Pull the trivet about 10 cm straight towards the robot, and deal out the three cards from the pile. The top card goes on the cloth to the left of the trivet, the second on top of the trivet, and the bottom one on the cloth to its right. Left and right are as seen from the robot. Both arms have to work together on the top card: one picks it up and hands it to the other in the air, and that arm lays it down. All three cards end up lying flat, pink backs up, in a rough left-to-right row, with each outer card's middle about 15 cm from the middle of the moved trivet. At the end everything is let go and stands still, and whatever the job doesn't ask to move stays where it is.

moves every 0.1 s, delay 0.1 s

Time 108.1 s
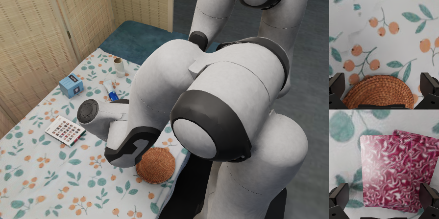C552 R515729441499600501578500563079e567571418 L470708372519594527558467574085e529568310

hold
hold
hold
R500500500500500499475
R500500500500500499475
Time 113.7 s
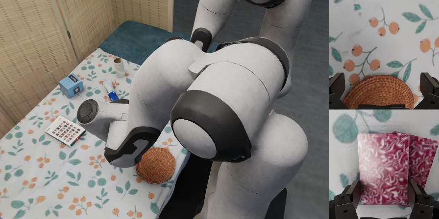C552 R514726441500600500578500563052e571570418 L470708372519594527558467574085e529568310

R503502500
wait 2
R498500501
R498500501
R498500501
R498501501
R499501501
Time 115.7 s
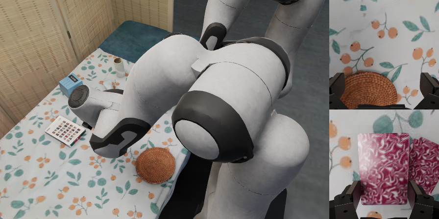C552 R509717435494600502561502579052e582567417 L468701375524595522539470587085e530568310

R488479473500477503490 L498488516492483492500
R488481473501476503490 L499490518491483492500
R487482473501476502490 L500492520491482492500
R486483472501476502490 L500495522492482492500
R484483472501476502490 L501497524492482492500
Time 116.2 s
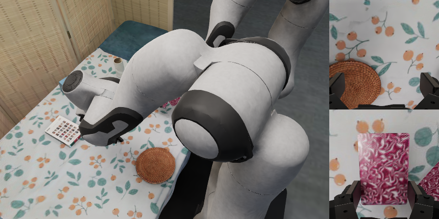C552 R503710426489599501537504593052e588566416 L468695379528594517519477596085e529568310

R482484473501476502490 L501499525492483491500
R481484473501477502490 L502500526492483491500
R480486472501477502490 L502501526492483491500
R480487471501477502490 L502501527492483491500
R480489471501477502490 L503501526492483491500
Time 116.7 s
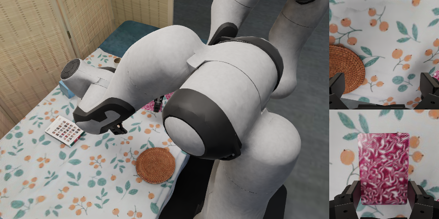C552 R496706416484599499509502600052e589566416 L469691385533593514498486599085e526569311

R481491472500479502490 L503502525493484491500
R484494478499484501490 L502503521494487493500
R486497482499487501490 L501504519495489494500
R486499485500489500490 L501504517495490495500
R487501487500490500490 L501504516496491495500
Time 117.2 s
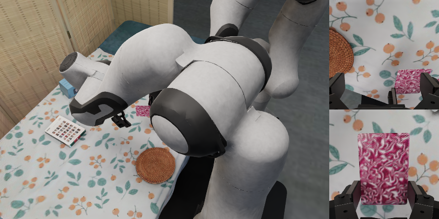C552 R491702407480598497486500599052e588566415 L470690391538592513481493598085e522570313

R487502488500491500490 L501504515496492495500
R488503490499492500490 L501504514497493496500
R488504490499493500490 L501504513497494496500
R487505491500493500490 L501504513497494496500
R487505491500493500490 L502504514496493496500
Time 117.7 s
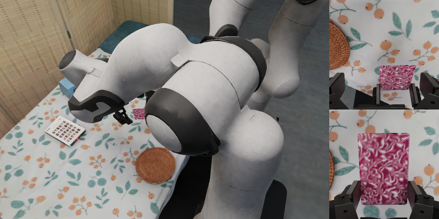C552 R489701403479598495476500597052e588566415 L471689393540591513475497597085e521571314

R488506493500494499490 L501505513497494497500
R490506495499496499490 L500505512497495497500
R491505497 L500506510498496498500
R492505498 L499506509498497498500
R493505499 L499506508499497498500
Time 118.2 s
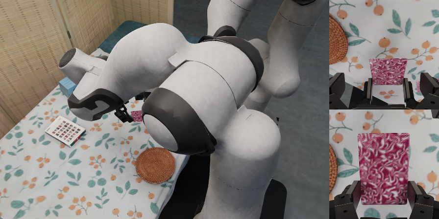C552 R488701402479598494472499596052e586566414 L472689395541590513471500596085e520571314

R493505499 L499505508499497498500
R494504499 L500505507
R495504499 L499504506
R497502499 L499502503
hold
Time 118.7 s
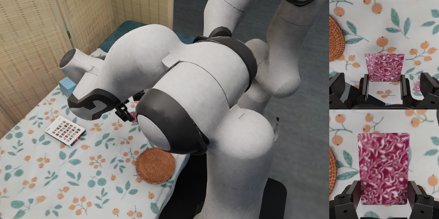C552 R486703401480598494471500596052e584566413 L472691397543590512469502595085e517572315

L498499499
R501498500 L499499498
R502498500 L500499498
R502498500 L500499498
R502498500
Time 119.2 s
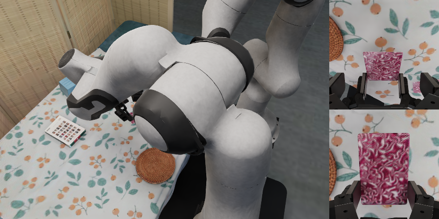C552 R485703401480598494471500596052e583567413 L471691397543589513469501595085e516572315

R502498500
R502498500
R502498500
R502498500
R502498500
R502498500
R502498500 L501499498
R502498500 L501500498
R502499501 L501500498
R502500501 L502501498
R502501501 L502501498
L501501499
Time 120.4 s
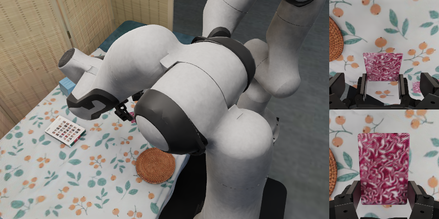C552 R486702401480598493471500596052e583567413 L471690397542590513469501595085e517572315

hold
hold
hold
hold
L502506501500501500488
L503511502500501500488
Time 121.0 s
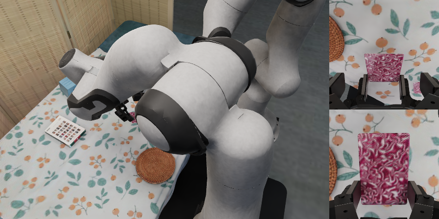C552 R486703401480598493471500596052e583567413 L471691396542590513468501595084e517572315

L505516503500501500490
L505519504
L505519505
L504518506
L503516507
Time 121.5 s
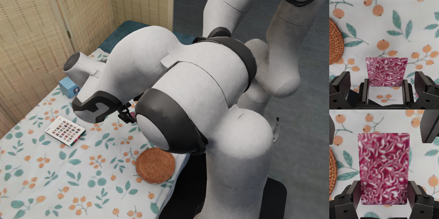C552 R486703401480598493471500596052e583567413 L473694396541590513468501595073e517572315

L502516507
L501516507
L501516507
L501513507
L501510507
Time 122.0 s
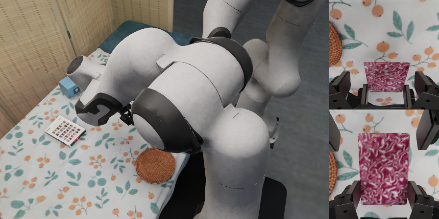C552 R486703401480598493471500596052e583567413 L474698396541590512468501595073e516573316

L500508506
L499507506
L499506505
L498504505
L497502504
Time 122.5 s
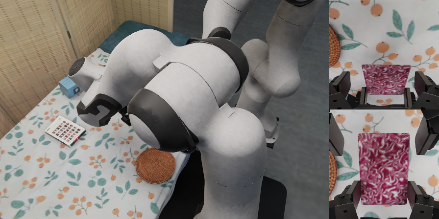C552 R486703401480598493471500596052e583567413 L475700397542590512469501595073e514574317

L496499503
L496498502
L498498500
hold
L501499498
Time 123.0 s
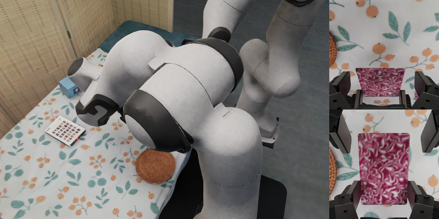C552 R486703401480598493471500596052e583567413 L474700398542590513469501595073e513575317

L502499498
L502499498
L502499499
L501499499
hold
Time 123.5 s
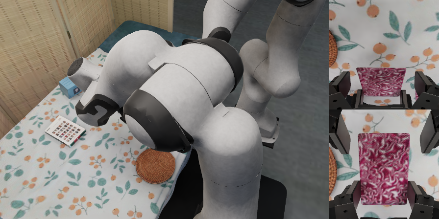C552 R486703401480598493471500596052e583567413 L474700398542590512469501595073e513575317

hold
hold
L500499500500500501469
L500499500500500501469
L500499500500500501472
L500499500500499501487
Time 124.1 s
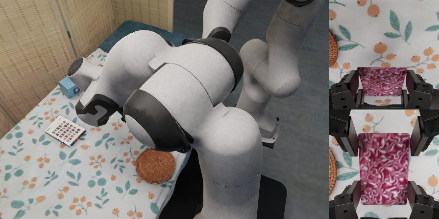C552 R486703401480598493471500596052e583567413 L474700398542590512469501595054e513575317

L500499500500499501490
L500499500500499501490
L500499500500499501490
hold
hold
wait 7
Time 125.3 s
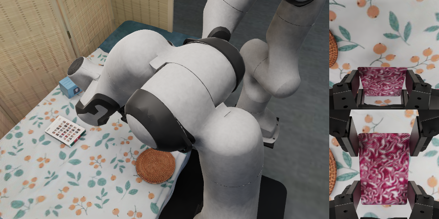C552 R486702401480598493471500596052e583567413 L474700398541590512469501595053e513574317

hold
hold
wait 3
R501500499500500500527
R501500499500500500527
R501500499500500500527
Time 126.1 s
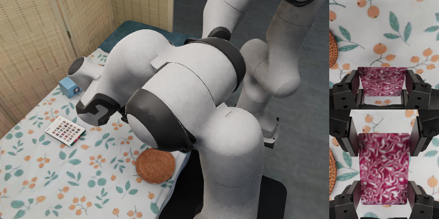C552 R486702401480598493470500596058e583567413 L474700398541590512469501595053e513574317

R501499500500500500516
R507499505
R513498509
R521498518500507499500 L499501492500503499490
R526495527500513499500 L498501484500506498490
